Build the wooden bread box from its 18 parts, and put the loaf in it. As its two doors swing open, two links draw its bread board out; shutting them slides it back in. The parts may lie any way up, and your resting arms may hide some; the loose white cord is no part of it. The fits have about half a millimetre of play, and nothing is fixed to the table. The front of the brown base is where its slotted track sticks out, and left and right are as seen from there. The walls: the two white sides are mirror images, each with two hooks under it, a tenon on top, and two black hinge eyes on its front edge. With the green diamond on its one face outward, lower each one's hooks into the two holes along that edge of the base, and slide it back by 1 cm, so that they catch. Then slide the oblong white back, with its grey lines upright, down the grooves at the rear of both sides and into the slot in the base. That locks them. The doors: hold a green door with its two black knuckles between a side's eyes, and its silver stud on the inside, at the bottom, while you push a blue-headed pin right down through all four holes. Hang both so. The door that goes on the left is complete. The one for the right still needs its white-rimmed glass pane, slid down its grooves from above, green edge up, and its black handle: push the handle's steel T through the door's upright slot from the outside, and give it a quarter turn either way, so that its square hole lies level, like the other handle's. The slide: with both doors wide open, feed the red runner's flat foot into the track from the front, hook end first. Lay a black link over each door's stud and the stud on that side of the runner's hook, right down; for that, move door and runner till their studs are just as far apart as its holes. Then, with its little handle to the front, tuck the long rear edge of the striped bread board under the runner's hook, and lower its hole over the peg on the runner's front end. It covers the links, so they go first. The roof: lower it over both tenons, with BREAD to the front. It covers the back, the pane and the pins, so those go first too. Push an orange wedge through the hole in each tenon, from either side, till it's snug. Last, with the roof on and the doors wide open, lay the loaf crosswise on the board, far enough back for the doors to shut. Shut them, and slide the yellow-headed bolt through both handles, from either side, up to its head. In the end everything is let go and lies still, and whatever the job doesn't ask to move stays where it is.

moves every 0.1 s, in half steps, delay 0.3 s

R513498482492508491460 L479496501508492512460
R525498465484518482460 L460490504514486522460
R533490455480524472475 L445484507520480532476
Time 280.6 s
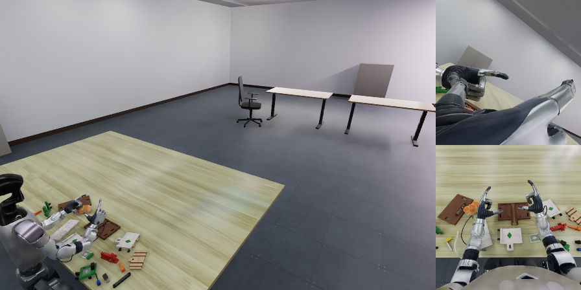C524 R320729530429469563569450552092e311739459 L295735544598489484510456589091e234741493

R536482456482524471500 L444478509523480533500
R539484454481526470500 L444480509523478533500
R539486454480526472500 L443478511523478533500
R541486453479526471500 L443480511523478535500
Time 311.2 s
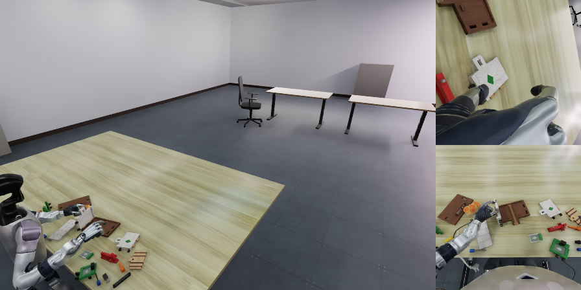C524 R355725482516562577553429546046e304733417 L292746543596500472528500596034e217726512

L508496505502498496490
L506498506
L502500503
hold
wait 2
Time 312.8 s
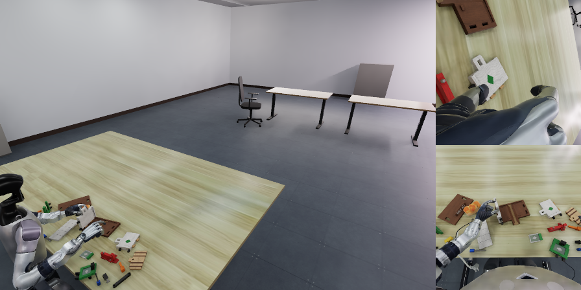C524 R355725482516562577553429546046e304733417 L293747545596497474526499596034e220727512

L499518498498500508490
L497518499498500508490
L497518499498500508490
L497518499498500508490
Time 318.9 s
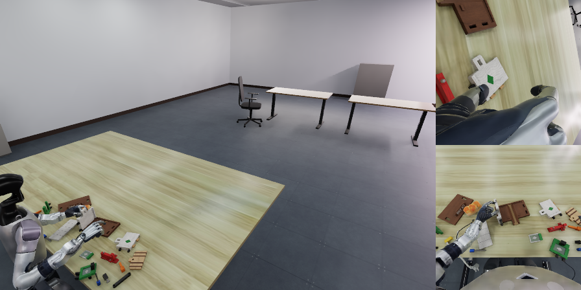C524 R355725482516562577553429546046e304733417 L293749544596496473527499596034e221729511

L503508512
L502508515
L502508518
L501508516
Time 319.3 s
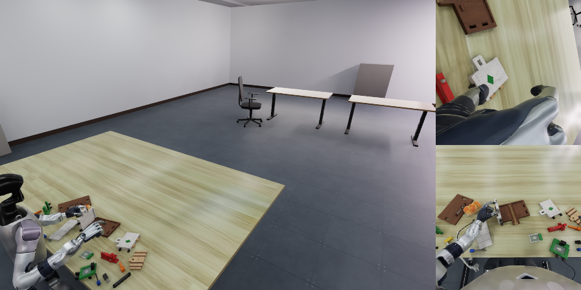C524 R355725482516562577553429546046e304733417 L294750545596495471528498596034e222729511

L499508513498496504490
L496508512498494504490
L496508512498494504490
L496508512498494504490
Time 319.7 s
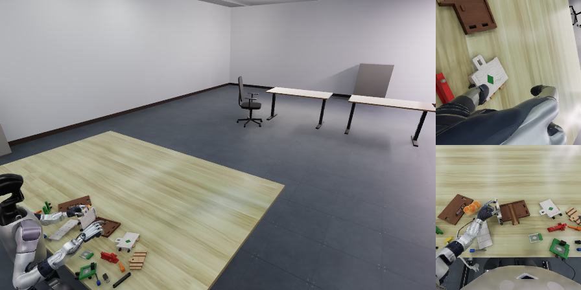C524 R355725482516562577553429546046e304733417 L295750545595495469530497595034e223729512

L498508511498494504490
L496508509498496504490
L496506509
L495506508
L497506507
L497506507
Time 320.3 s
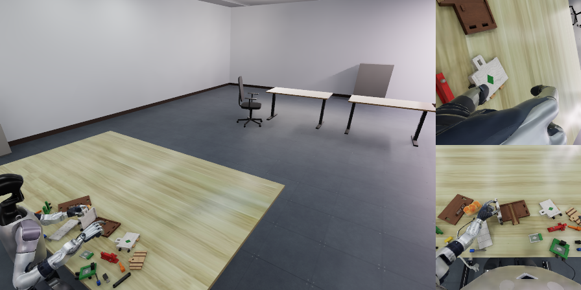C524 R355725482516562577553429546046e304733417 L295750546595496470530497595034e223729512

L497506507
L498504504
L498504504
L498504504
L496504505
L498504504
L498504504
L496504505
L498504504
L498502504
L498504504
L498504508
L500504512
L501506513
L500506514
L498506511
L498506508
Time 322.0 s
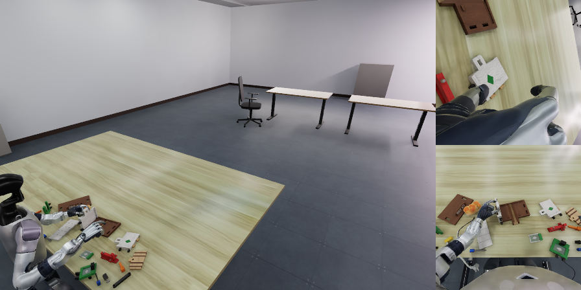C524 R355725482516562577553429546046e304733417 L295750547595495470530498595034e224730512

L497504507
L496504505
L496504505
L496504505
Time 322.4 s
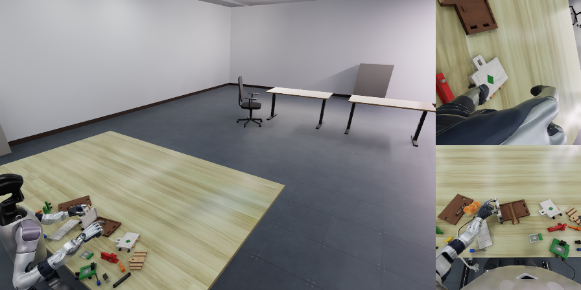C524 R355725482516562577553429546046e304733417 L296750547595495470530497595034e225730512

L496504505
L496504505
L496504505
L496504505
L496504505
L496504505
L496504505
L497504507
L498506508
L499506513
L499508513
L498508511
L497508507
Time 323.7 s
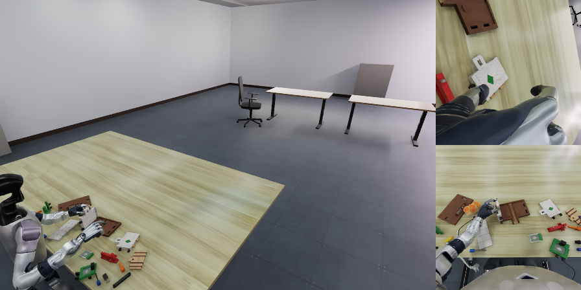C524 R355725482516562577553429546046e304733417 L296750548595495470530497595034e226730513

L496508505
L496508505
L496508505
L496508505
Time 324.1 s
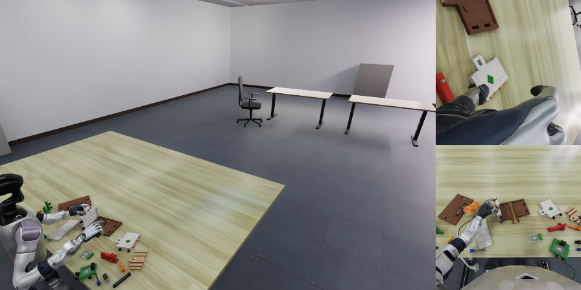C524 R355725482516562577553429546046e304733417 L296750549595495469530497595034e227730513

L495508503
L495508503
L496508505
L495508503
L495508503
L495508503
L495508503
L497508507
L498510508
L498510511
L498512511
L496510509
L496512505
L495512503
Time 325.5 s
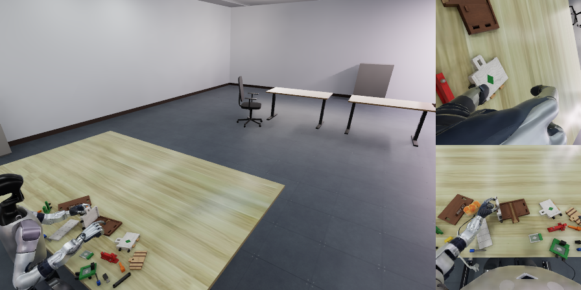C524 R355725482516562577553429546046e304733417 L296750550595494469530496595034e228730513

L495510503
L495510503
L495510503
L495510503
L495512503
L495510503
L495510503
L495510503
L495510503
L495510503
L497506502
L497500502498498501490
L497498502
L496498505500500500490
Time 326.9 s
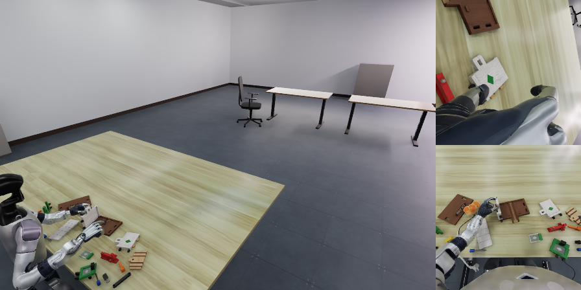C524 R355725482516562577553429546046e304733417 L297750550595494470530496595034e228730513

L496500505
L497500507
L499498506
L500498507
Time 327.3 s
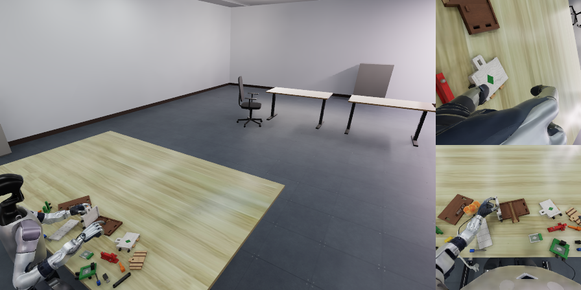C524 R355725482516562577553429546046e304733417 L297750550595495470530497595034e228730513

L500498504
hold
hold
hold
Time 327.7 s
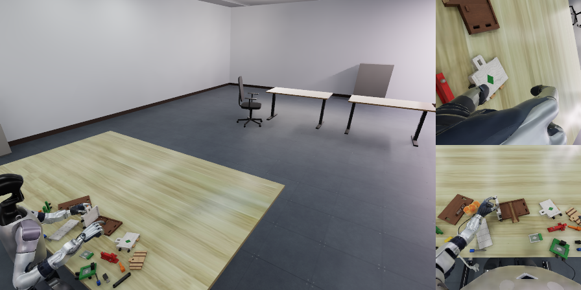C524 R355725482516562577553429546046e304733417 L297750551595495469531497595034e228730514

L498498501499498498515
L498498501499498498515
L498500501500498500514
L501500494502504499505
L503498493
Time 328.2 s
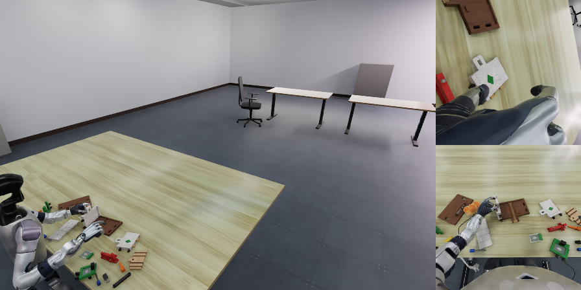C524 R355725482516562577553429546046e304733417 L296750552596495472528497596039e228730514

L503498493
L505494492
L506494494
L504496495
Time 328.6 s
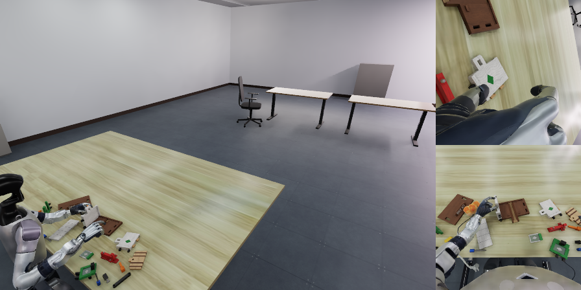C524 R355725482516562577553429546046e304733417 L296751552596496472528498596042e228730514

L502496496
L502498499
hold
hold
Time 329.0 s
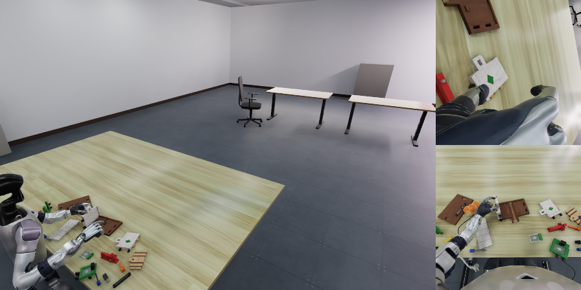C524 R355725482516562577553429546046e304733417 L296750552595495471529497596042e228730514

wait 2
R505502523486500493509 L480502506
R512504545473498484509 L463502512
R514506560463498476506 L446502516
R514512560461500475500 L439502520
R514518555462502477500 L434484512506502501500
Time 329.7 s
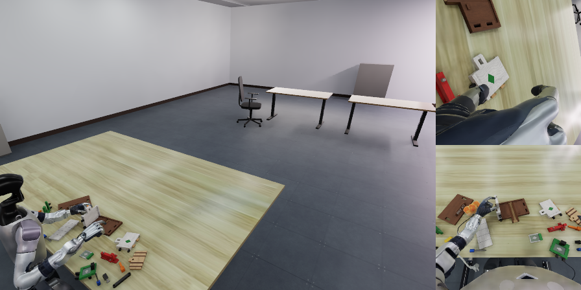C524 R355725484517564575551430549048e306733418 L295750552595495469530496595042e228730514

R513520551463502479500 L428466503513506501500
R511520536471500485500 L446464497512508500500
R511522536470500483500 L451458491520504501500
R509528540467500481500 L444454493530496507500
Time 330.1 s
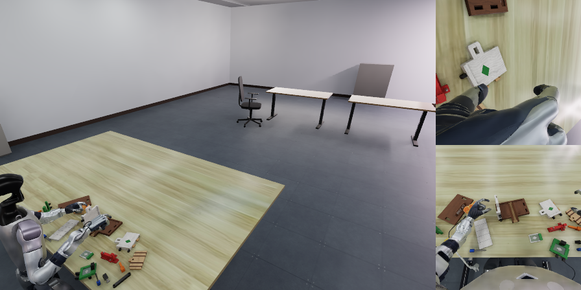C524 R358727496527577558540436566050e316735426 L282749554595499468532494595042e222727513

R506520532476500485500 L455466493526496507500
R504528528473500484500 L469468489527494509500
R505532530469500482500 L465470494529488512500
R502542537463498476500 L457468492536484520500
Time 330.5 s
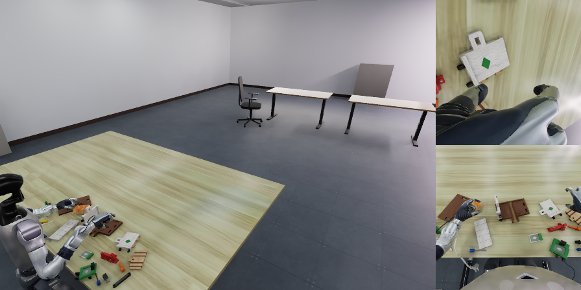C524 R359730502534583545533445577050e321734432 L273742553595506468532482593042e213721512

R499552536461498475500 L463468495536482520500
R496562531459498474500 L468470494537480521500
R492566529461498473500 L469472496536480522500
R491572523461498473500 L471476495534478523500
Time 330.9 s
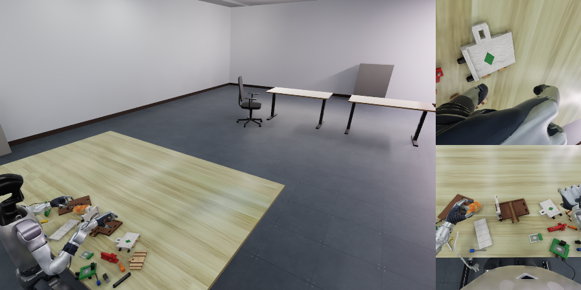C524 R359737507543585529527457586050e323735437 L267737552596520478527468591042e206713510

R488574522461498473500 L473476498534478523500
R487576518462498474500e507498526 L475476497534478523500
R485576517465498475500e517490530 L476478499532478524500
R490554511475498480500 L483484499524484518500
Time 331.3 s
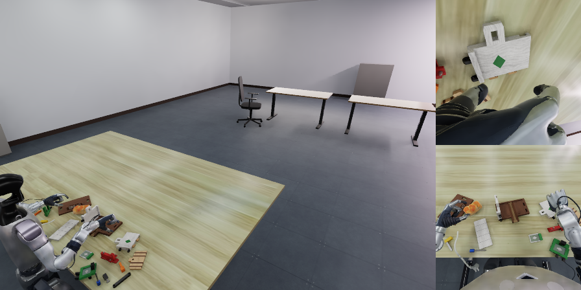C524 R357749511553584512521473594050e323735441 L262734551594534493522456587042e201705508

R487552509479498482500 L484486501522486517500e497470495
R491548508479498482500 L484488501520486516500e497474495
R490546511479498482500 L484488501521486518500
R495532508487500487500 L492486503516490511500
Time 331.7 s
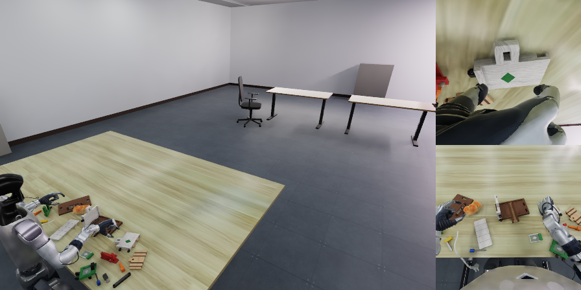C524 R354762512563577495518491598050e325735446 L258731550588546511519445581042e200695508

R497512507495500492500 L487488501520486516500
R500498507 L478488500524482523500
R502490511e520484513 L483492499519486519500
R504488510e523482514 L484490501520486516500
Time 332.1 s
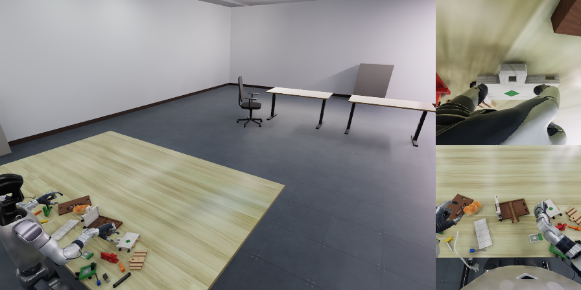C524 R353770512568572488517500599050e326734450 L256729550584551521518439577042e200691508

R503492508 L482490502517484515500
R499498506 L480492499517484520500
R503492508 L480492499516482518500
R506492506e519482511 L478494500518482517500
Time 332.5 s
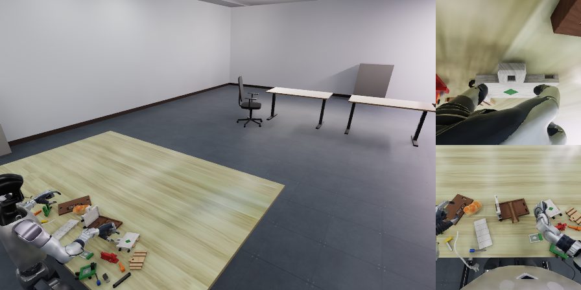C524 R353770513569571488517500599050e328732451 L253726550575557534520431570042e202686509

R504494502e522480512 L477498498517482520500
L480500499514486517500
R497506495 L486504500506492513500
L490506499500496507500
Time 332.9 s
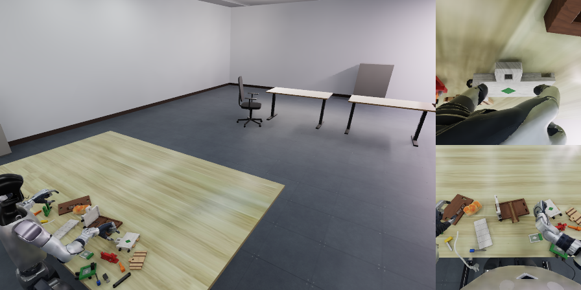C524 R353768514570570490516498599050e329732452 L251724549566558547520426564042e205682511

R504498500 L490508499
L492508498
L493508500
L496506500
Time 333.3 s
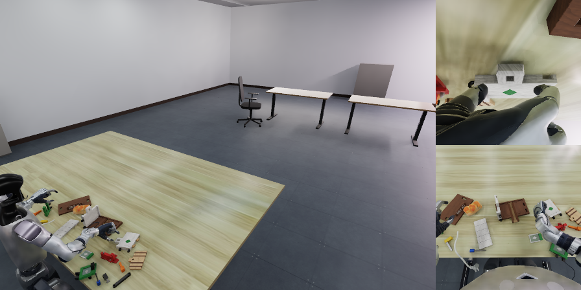C524 R353769513569571489517500599050e330730453 L250723549563559551521424562042e205681512

L496504500
L497502499
hold
hold
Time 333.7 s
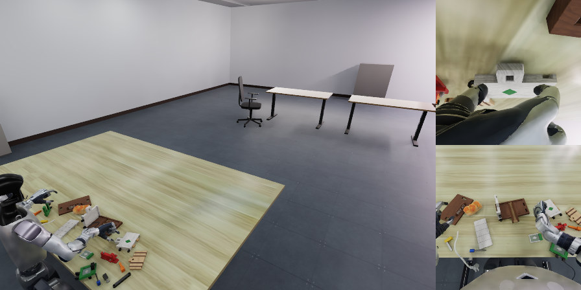C524 R353769513570571489517499599050e330730453 L250724549562560551521425563042e205681512

hold
R506512498
R511520498
R515524498
R512522497
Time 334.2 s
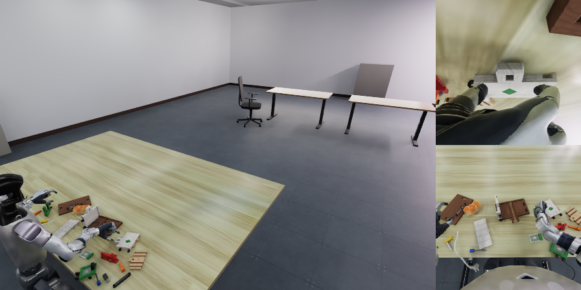C524 R353769513570571489516499599050e330730453 L250724549562560551522425563042e205681512

R510518496e504496510
R507516496e505494511
R504518495
R506522494
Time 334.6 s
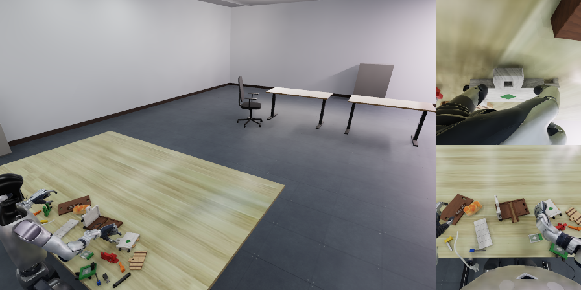C524 R356772513570570489516499599050e329731454 L249724549562560551522425563042e205681512

R505518497
R503514498
R501508497
R499506498
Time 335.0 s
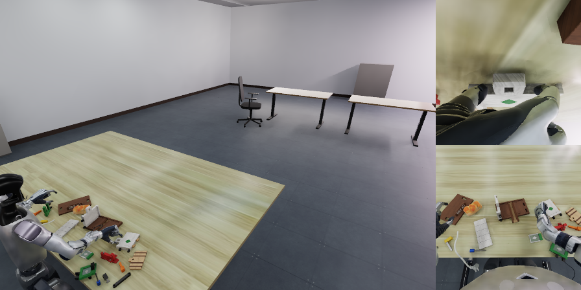C524 R357774513570571489516499599050e330730455 L249724549562560551522425563042e205681512

R497504499
R499504498
R497502499
R499502498
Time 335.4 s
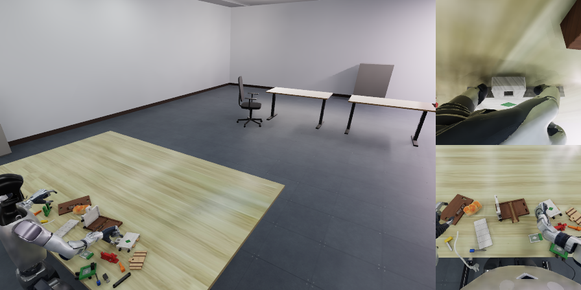C524 R357775513570570489516499599050e329731456 L249724549562560551522425563042e205681512

hold
R499504498
R499506498
R500504500
R500504500
R499506498
R499506498
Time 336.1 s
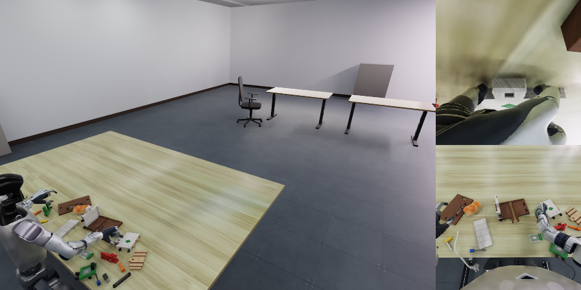C524 R357776513570571489517498599050e329731456 L249724549562560551522425563042e205681512

R497504499
R499504498
R499506498
R499504498
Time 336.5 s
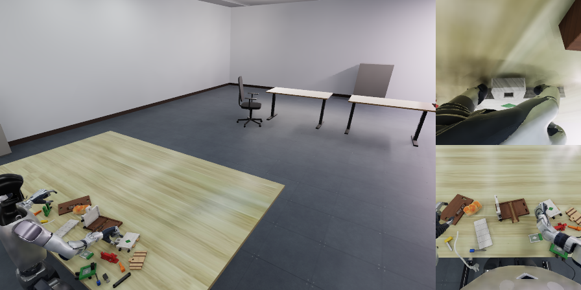C524 R357776513570571489517498598050e329731456 L249724549562560551522425563042e205681512

R499504498
R497504499
R499504498
R499504498
R499504498
R499504498
R499504498
R499504498497498502485
R499506498497498502485
R497504499498498501460
R500500500500500500463
R500500500500502500469
R500500500500502500469
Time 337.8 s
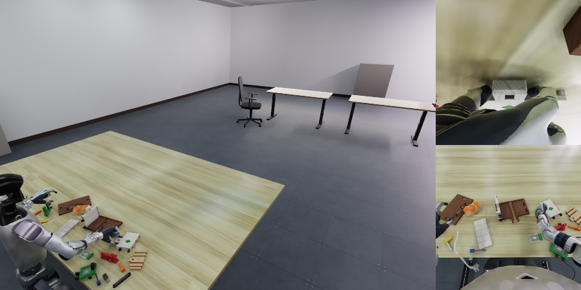C524 R357776513569571489516500599033e329731456 L249724549561560551522425563042e205681512

R500500500500502500469
hold
hold
hold
hold
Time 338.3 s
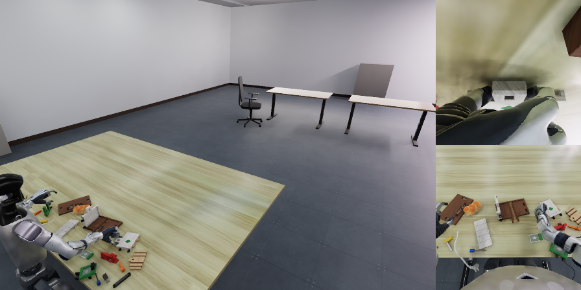C524 R357776513569571489517499599033e329731456 L249724549561560551522425563042e205681512

R500476500
R500450500
R490432511507498515490
R480426525513498527490
R475430528514500541490
R476430530515500542490
